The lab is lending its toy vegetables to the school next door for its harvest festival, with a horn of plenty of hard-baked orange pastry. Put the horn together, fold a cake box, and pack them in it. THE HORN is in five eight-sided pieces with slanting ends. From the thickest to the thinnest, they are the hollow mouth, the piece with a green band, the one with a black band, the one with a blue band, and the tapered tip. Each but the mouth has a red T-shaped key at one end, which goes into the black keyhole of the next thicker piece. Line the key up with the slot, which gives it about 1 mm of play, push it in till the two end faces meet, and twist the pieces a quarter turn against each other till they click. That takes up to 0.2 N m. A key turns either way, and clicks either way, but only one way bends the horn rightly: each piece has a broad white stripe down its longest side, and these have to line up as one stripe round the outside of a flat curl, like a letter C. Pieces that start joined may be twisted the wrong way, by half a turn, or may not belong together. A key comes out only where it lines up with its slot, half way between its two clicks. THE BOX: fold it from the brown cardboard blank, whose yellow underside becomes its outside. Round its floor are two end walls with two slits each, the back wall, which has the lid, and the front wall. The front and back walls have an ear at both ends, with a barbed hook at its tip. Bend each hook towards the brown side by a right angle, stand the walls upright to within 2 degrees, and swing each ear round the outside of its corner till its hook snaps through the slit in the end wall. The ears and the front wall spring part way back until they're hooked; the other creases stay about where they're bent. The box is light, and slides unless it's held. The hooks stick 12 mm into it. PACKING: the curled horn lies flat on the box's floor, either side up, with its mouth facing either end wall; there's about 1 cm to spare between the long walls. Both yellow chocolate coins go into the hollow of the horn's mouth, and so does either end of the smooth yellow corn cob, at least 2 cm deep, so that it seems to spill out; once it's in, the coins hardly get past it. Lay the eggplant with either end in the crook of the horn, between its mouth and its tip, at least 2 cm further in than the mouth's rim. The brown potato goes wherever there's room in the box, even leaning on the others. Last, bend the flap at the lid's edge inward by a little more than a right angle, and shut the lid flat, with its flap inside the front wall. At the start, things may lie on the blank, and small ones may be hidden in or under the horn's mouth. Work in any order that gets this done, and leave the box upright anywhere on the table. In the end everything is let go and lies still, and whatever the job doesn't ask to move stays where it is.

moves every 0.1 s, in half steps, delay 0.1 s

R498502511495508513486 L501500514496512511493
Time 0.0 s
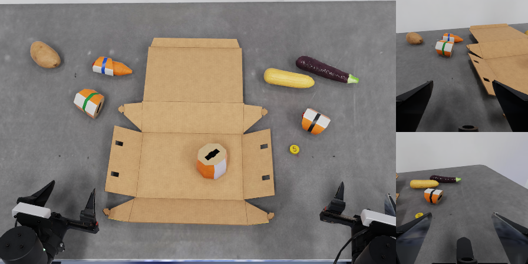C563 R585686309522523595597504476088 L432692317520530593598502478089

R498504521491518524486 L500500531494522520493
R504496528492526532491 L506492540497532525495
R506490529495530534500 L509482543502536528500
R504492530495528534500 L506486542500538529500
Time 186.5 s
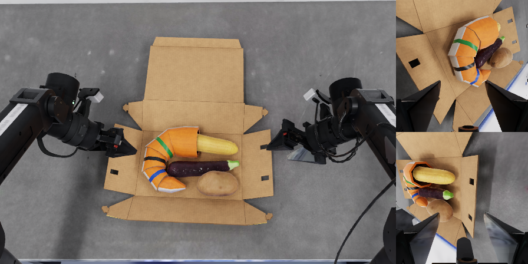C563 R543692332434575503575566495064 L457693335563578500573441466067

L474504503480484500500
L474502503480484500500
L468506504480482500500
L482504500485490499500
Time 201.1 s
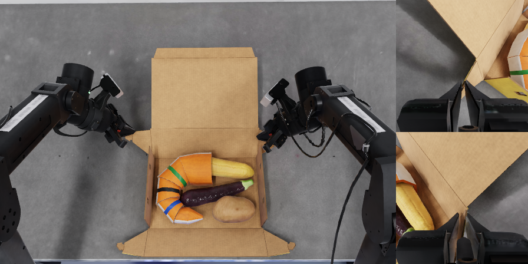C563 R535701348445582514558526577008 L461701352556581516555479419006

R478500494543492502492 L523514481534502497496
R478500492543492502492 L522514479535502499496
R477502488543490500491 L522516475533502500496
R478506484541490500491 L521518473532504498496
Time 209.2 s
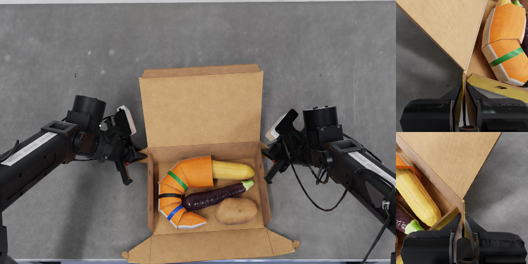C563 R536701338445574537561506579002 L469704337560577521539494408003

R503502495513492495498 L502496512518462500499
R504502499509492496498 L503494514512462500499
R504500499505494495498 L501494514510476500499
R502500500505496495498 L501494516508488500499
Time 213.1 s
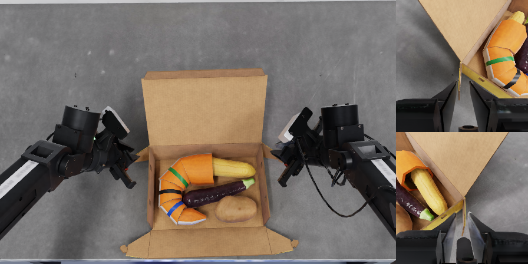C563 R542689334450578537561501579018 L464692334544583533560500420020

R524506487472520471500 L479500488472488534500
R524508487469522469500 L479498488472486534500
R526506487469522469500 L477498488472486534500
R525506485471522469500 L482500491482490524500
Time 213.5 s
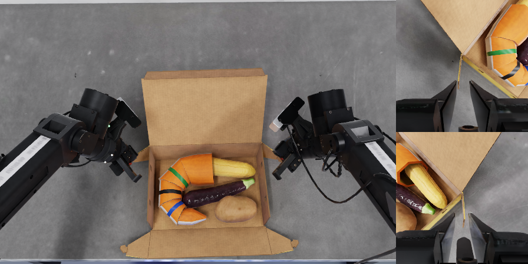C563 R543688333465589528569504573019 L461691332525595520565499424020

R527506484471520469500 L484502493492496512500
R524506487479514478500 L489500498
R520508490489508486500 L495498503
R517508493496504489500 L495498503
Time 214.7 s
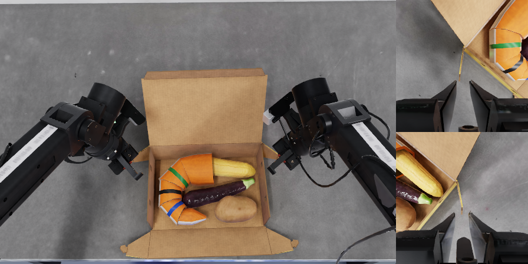C563 R546688331480596519575503566019 L459691331520596517567499425020

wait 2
R500522500498500500500 L499522504500506500500
R500544500496500499500 L500542508498514498500
R498554502 L502554508498514498500
R497548507 L507548505499510496500
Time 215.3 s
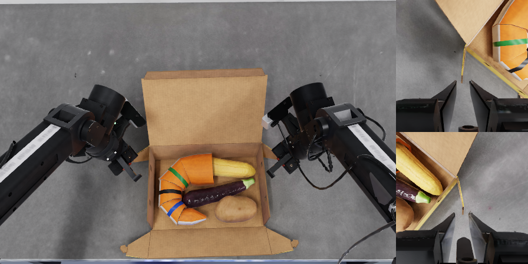C563 R546695330481597516575504566019 L459697332520597515563499422020

R498534509 L507534503501506496500
R498518509 L507518503
R499506506 L506506501
R499502504502500500481 L506504499500500498480
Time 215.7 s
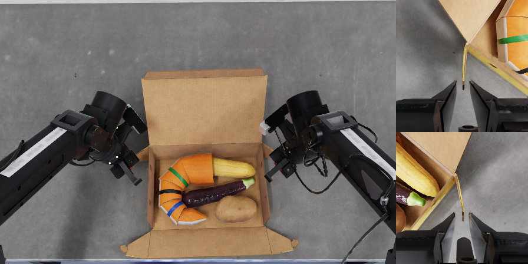C563 R546699331481597517575503566019 L459701332521597515561499421020

R498502502500500500481 L504504497498500498480
R500500502500500500492 L504504497498500498492
R500502502 L504504497
L504502497
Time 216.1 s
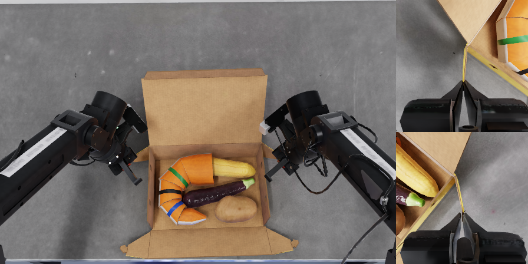C563 R546699331481597517575503566002 L459701332521596515561499421003

L504502497
L504502497
L504502497
R496500501500516500498 L505502497498486498499
R496500499500532500498 L505502495498470498499
R495500497500542500498 L505502495500460498499
R495500497502542500498 L505502495500456498499
R495500497502544500498 L505502497500456500499
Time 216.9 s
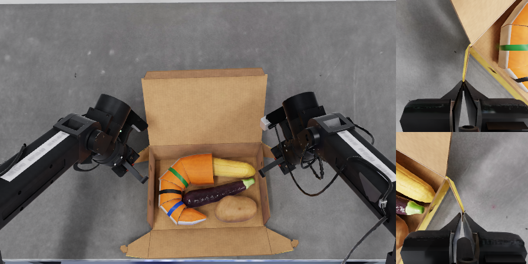C563 R546699331486597521588503547002 L460701331518597519576498435003

R495500497502544500498 L504502499500456500499
R496500499502544500498 L504502499500454500499
R496500499502544500498 L504502499500454500499
R496500499502544500498 L504502497500456500499
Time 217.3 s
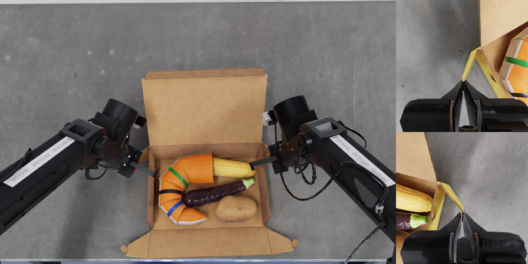C563 R545699330492597524598502522002 L460701330512597523591499458003

R496500501502544500498 L504502499500456500499
R496500501502544500498 L504502499500456500499
R498500502502544498498 L504500499500456500499
R498500502502544498498 L504500499500456500499
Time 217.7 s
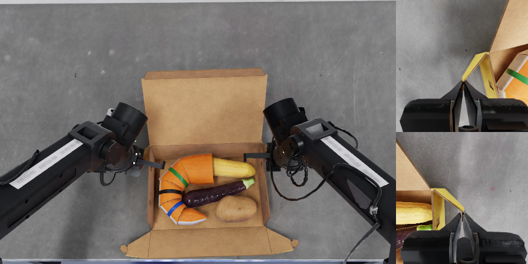C563 R544699330499597525600502495002 L460701330505597525599499484003

R498500502502544498498 L504502499500456500499
R498500502502544498498 L504502499502456502499
R498502500502544498498 L504502499502456502499
R498502500502544498498 L504500501502456502499
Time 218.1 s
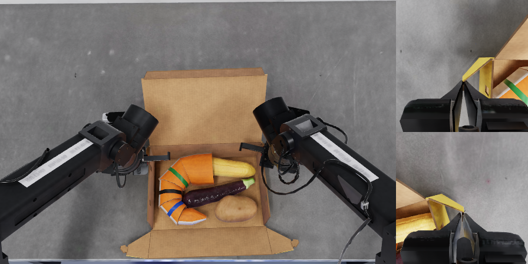C563 R543699330507597525595502468002 L462701328498597525599499510003

R498502500501544496498 L503500504502454502499
R500500502501544496498 L503502504500456502499
R500500502501544496498 L501502504500456502499
R500502502501544496498 L503502504502456502499
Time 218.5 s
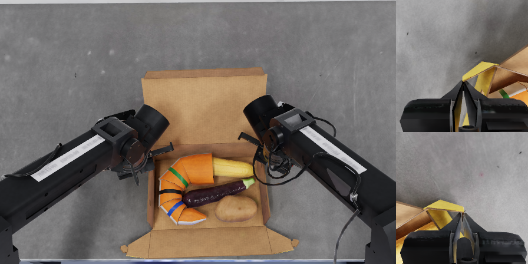C563 R543699330514597521582501443002 L462701328491597523593500537003

R500502500501544496498 L503502504502456502499
R500502500501528496498 L503502504502456502499
R502502500501512496498 L501502506502456502499
L503502505502456502499
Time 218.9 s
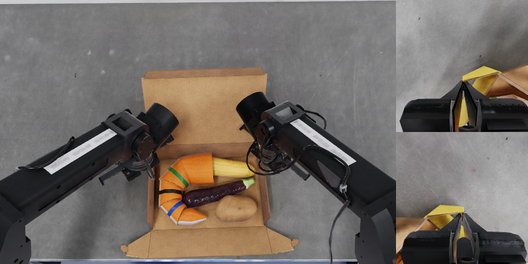C563 R542699331518597519570501428002 L463701328486597520581500558003

L503502505502458502499
R504502499 L501502504502474502499
L499502504503488504499
L499502504
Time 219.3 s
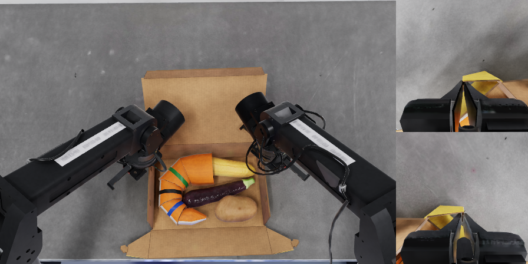C563 R542699331518596519569501428002 L464701328481597516567500574003

L499502504
L497502505
L497502505
L497502505
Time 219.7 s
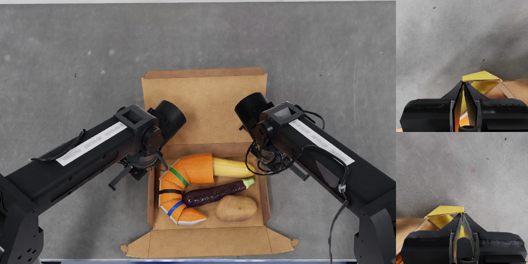C563 R542699331519596519570501428002 L464701327481597516566500575003

L497502505
R502500500500498498514 L497502505503502504514
R502500500500498498509 L497502505503502504510
R502500498500500500506 L497500505502502502506
R496498499 L499500506
R496498499 L499500506
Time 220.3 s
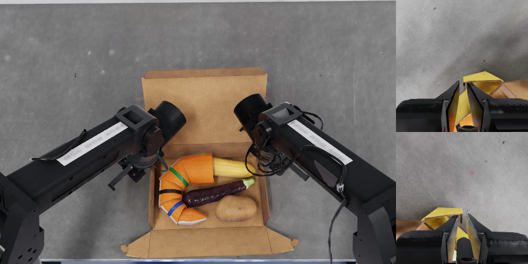C563 R543700331522596519570498429011 L464702328480597516567501575011

R494498499 L499500504
R496498499
R496498499
R496468499499498504500 L500468502500502500500
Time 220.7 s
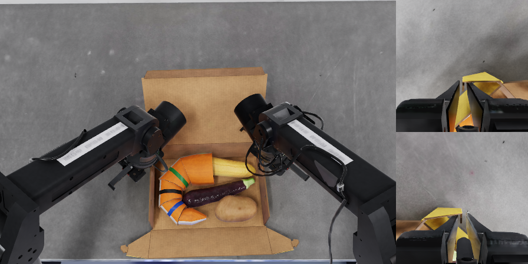C563 R543700331521596519570499429011 L464702328480596517567501574011

R496436501498494502500 L501438504502506500500
R501428504502484500540 L498428502500516502540
R509440504501474496540 L492438500499524506540
R507456505501464494528 L492456500497534507529
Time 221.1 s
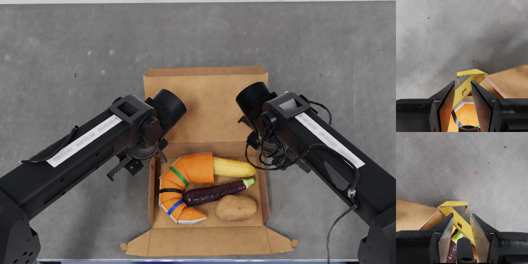C563 R541690332516597521574502433033 L466692331484596521571497570034

R506462509503460493509 L492462502499540506510
R506470511503456493500 L493468505499544506500
R507474513503456493500 L493474507501544506500
R505488515503454495500 L495488507501544506500
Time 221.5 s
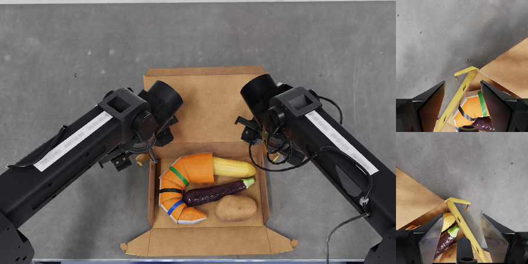C563 R540684333510596524590502457051 L466686332488596525588499548053

R504498518505454497500 L496498509501546506500
R503508516505458497500 L496510509501542504500
R501510516505464497500 L495512507501536504500
R501508516505470497500 L497510507503530504500
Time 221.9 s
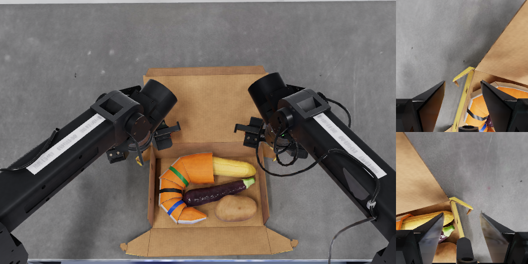C563 R540686335502596527598503481051 L466688334494596528597499524053

R503506514505472497500 L499508504502528502500
R505506513505474497500 L497508505500526502500
R503508514505474497500 L497508507500526502500
R503506514505480497500 L497506505500520502500
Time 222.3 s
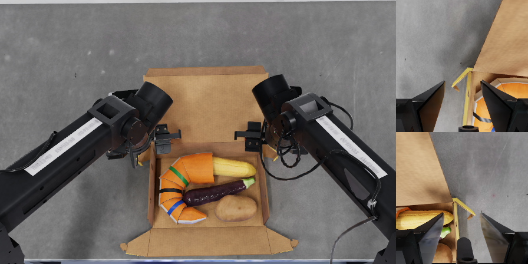C563 R539688336497596528600503498051 L467691336498596529600500507053

R504500509505488497500 L496500501500512502500
R505496507504496497500 L496496499
R505496507 L494496499
R507496507 L493496497
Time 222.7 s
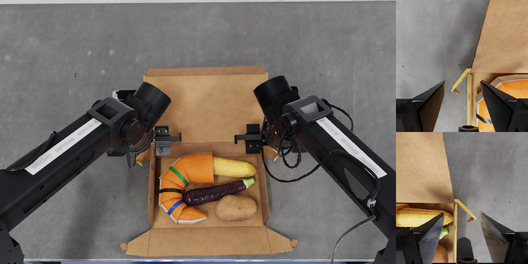C563 R539689336496596528600503503051 L467691336500596529600500502053

R507496507 L493496497
R507496505 L493496497
R505496503 L496498499
R503498504
